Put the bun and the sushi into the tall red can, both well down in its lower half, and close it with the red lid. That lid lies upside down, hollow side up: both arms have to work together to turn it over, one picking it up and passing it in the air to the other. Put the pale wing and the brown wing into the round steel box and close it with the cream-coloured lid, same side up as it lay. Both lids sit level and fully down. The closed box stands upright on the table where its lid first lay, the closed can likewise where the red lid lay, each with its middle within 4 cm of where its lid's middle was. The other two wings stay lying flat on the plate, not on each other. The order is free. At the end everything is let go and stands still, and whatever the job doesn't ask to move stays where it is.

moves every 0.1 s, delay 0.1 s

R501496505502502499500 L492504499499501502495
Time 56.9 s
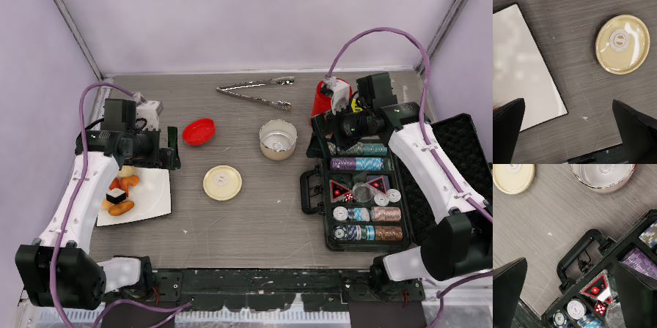C560 R534690372442572538574526562088 L436698366525582552597483480088

R502492511505504499500 L484507497499503504495
R505479529513511497484 L459518493496507509481
R506466546520518496484 L440528488494512513484
R508455567528524497473 L428536484492516514479
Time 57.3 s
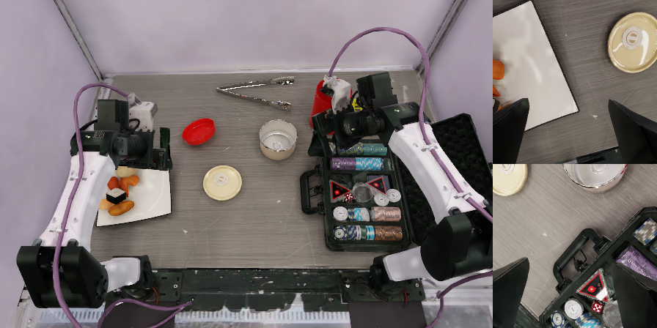C560 R536690374447573542578523558078 L429699366520583551597488481074

R508447583534528498484 L427539481491521513489
R509458593534529499478 L439533483493523509491
R511471597532529501488 L450528486495523506500
R510485591527525502490 L468520491498521503500
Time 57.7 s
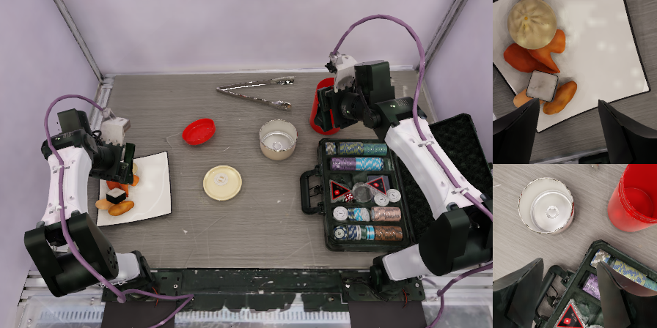C560 R539683393464563569590506542050 L404710361513590541597498474058

R509490584524521503500 L480514494500518501500
R508491569519515503500 L491508497501514500500
R507490558516511504500 L497505498501511498500
R505483545514507504500 L502503499501508498500
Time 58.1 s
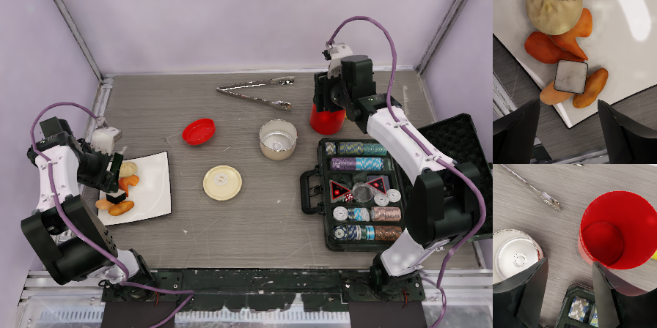C560 R541691413477555580596500528044 L395714359514592537593501462058

R506477538513506504500 L504502500500506497500
R504473529512504503500 L506501500501504497500
R503473523511504503500 L506501500500503496500
R502475518510503503500 L506500500500503496500
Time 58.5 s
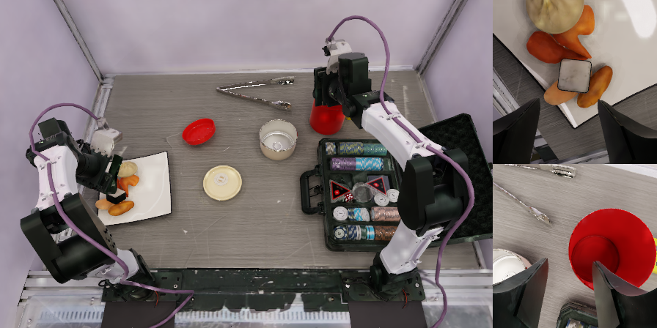C560 R542692420480552583597499524044 L394715359515592536591502459058

R502476516509503503500 L506500500501503496500
R502477515509503503500 L506500500501503496500
R502478515508502502500 L506499500501502496500
R502478514508502502500 L506500500501502496500
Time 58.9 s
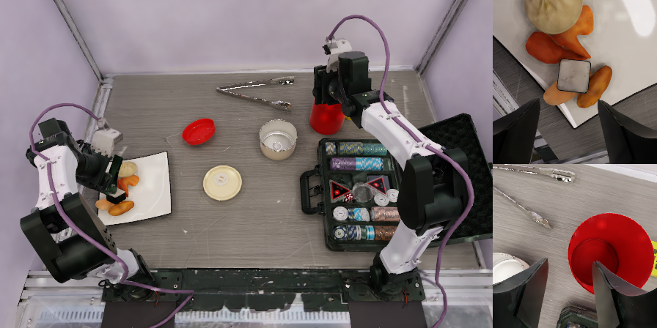C560 R542692421480551584597499524044 L394715358515592536591501459058

R502479514508502502500 L505500500501502496500
R502479514508502502500 L505499500501502496500
R502479514508502502500 L505499500501502497500
R502479514508502502500 L506500500500502497500
R502479514508502502500 L506500500500502497500
R502479513508502502500 L506500500501502497500
R502481512507502502500 L505500500501502497500
R502485508505502502500 L505500500501502497500
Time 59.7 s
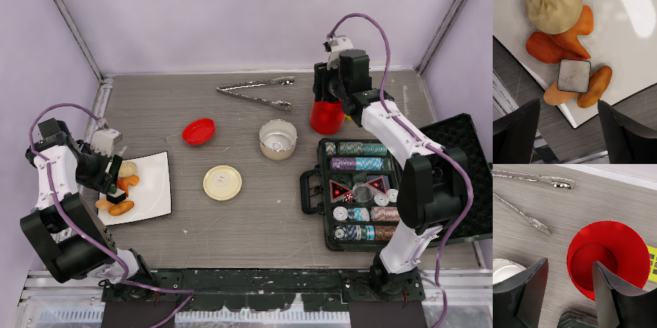C560 R542690423480549585597499523044 L394715358515592536591501459058

R502490505503502501500 L506500500500502497500
R501492504 L506500500500502497500
R501493504 L506500500501502497500
R501493504 L505500500501502497500
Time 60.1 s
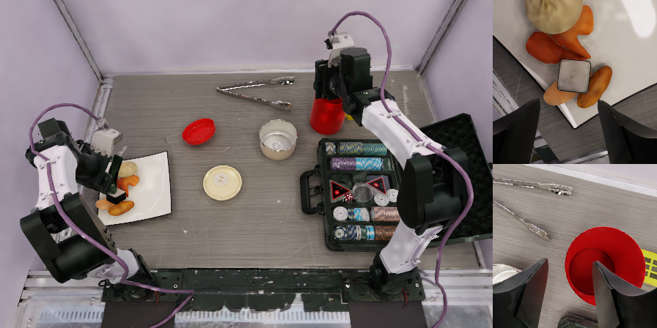C560 R542688424480546586597499523044 L394715358515592536591501459058

R500494503 L505500500500502497500
R500494503 L506500500500502497500
R500494503 L506500500501502497500
R500494503 L506500500501502497500
R500494503 L505500500500502497500
R500494503 L506500500500502497500
R500496502 L506500500501502497500
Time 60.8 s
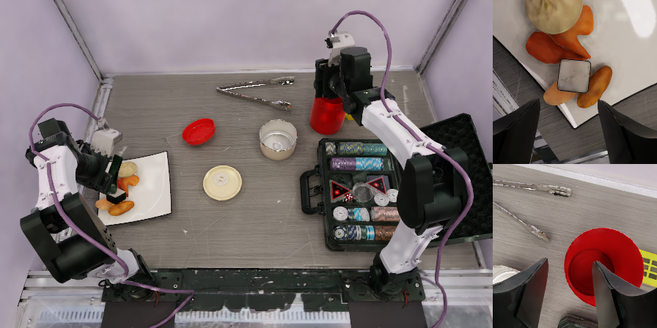C560 R542688424481546587598499522044 L394715358515592536591501459058

R500498501 L505499500501502497500
L505500500500502497500
L506500500500502497500
L506500500500502497500
R498505500 L506503500501502497500
R496510500500499500500 L505507500500502497500
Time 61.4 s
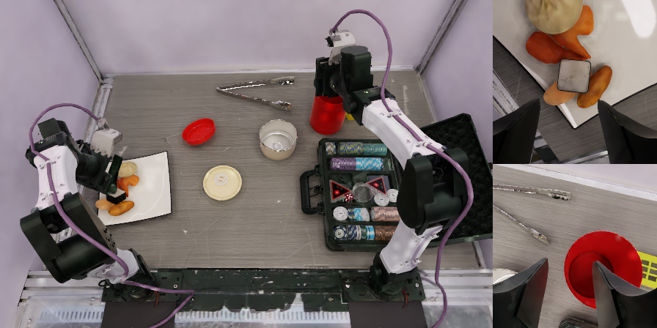C560 R542686425481545587598500521044 L394715358515592536591501459058

R493522500 L506515500500502497500
R489535499499497500500 L506522500501502497500
R490544500497497500500 L505526501501501497500
R491546502497498499500 L504525503502501497500
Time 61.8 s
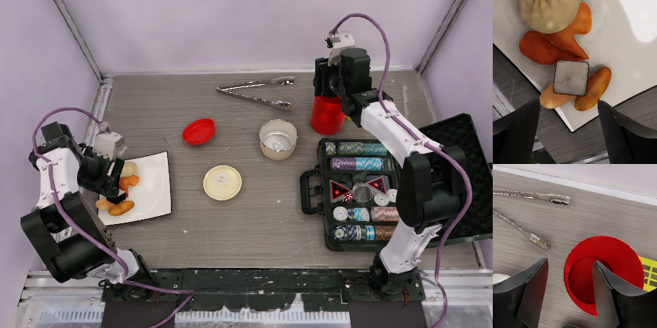C560 R542689426481543588598500521044 L395719357516592535591500459058

R491537504498498500500 L503519506503501498500
R491529503 L503516506503501498500
R492522502 L503512506503501498500
R492519500 L503511505503501498500
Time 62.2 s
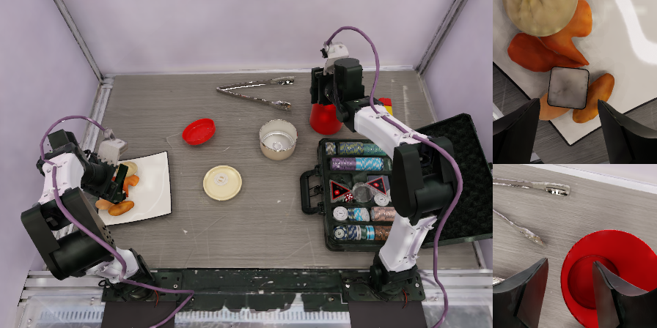C560 R541699429481544588598500521044 L395725357516592535591500459058

R493518497 L504509504502501498500
R493518495498498500500 L505507503502501497500
R494517494497498499500 L505505503501501497500
R494517493497498499500 L504505502501501497500
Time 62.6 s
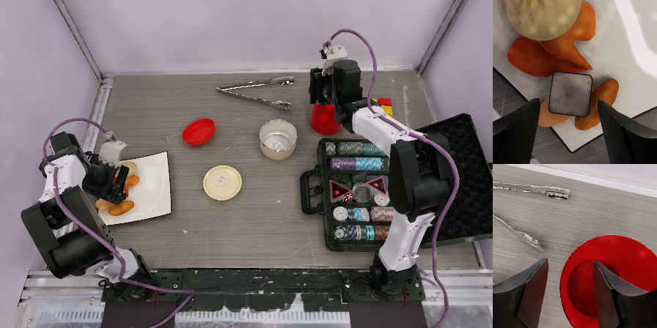C560 R541700430481542589598500521044 L395727358516592536591501459058

R494516493497498499500 L505504502501501497500
R494515493497498499500 L505504501501501497500
R494515492497498499500 L506503501501501497500
R494515492496498499500 L506503501501501497500
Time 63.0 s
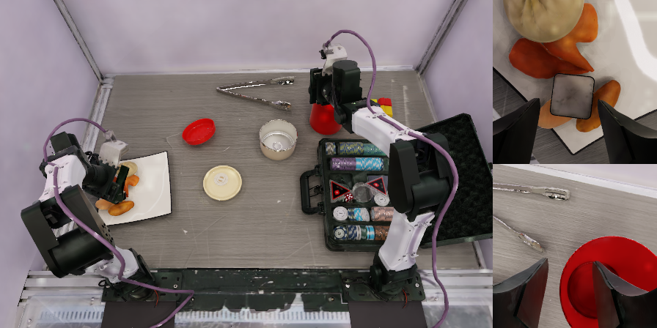C560 R541700431481542589598500521044 L394728358516592536591501459058

R494515492496498499500 L506503501501501497500
R494515491496498499500 L505503501501501497500
R494515491496498499500 L505503500501501497500
R494515491496498499500 L505502500501501497500
R494515491496498499500 L506502500501501497500
R494515491496498499500 L506502501501501497500
